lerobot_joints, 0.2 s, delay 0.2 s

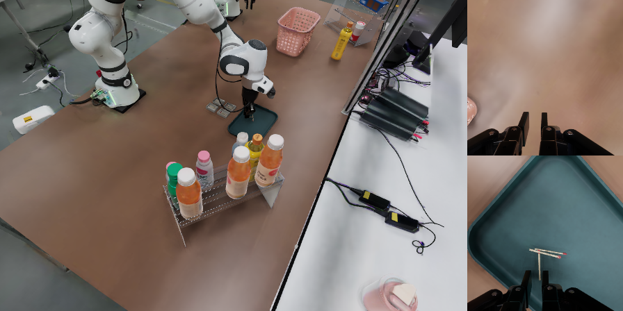R joints 12 33 7 -115 -9 146 -17, 564 -316 25, -1 -1 -100, 69 -73 0, 16. L joints -58 -9 4 -129 0 125 2, 320 124 292, 4 -7 -100, -80 -60 1, 18. Camera 888 -1139 884, -24 54 -81, 87 49 6
{"right_j1.pos": 12.2, "right_j2.pos": 33.3, "right_j3.pos": 7.4, "right_j4.pos": -114.5, "right_j5.pos": -8.8, "right_j6.pos": 146.4, "right_j7.pos": -16.9, "right_grip.pos": 18, "left_j1.pos": -57.9, "left_j2.pos": -9.1, "left_j3.pos": 4.4, "left_j4.pos": -129.4, "left_j5.pos": 0.1, "left_j6.pos": 124.6, "left_j7.pos": 1.9, "left_grip.pos": 21}

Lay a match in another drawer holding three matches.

{"right_j1.pos": 11.5, "right_j2.pos": 35.0, "right_j3.pos": 7.8, "right_j4.pos": -114.1, "right_j5.pos": -8.5, "right_j6.pos": 148.6, "right_j7.pos": -17.7, "right_grip.pos": 18, "left_j1.pos": -57.9, "left_j2.pos": -9.1, "left_j3.pos": 4.4, "left_j4.pos": -129.4, "left_j5.pos": 0.1, "left_j6.pos": 124.6, "left_j7.pos": 1.9, "left_grip.pos": 20}
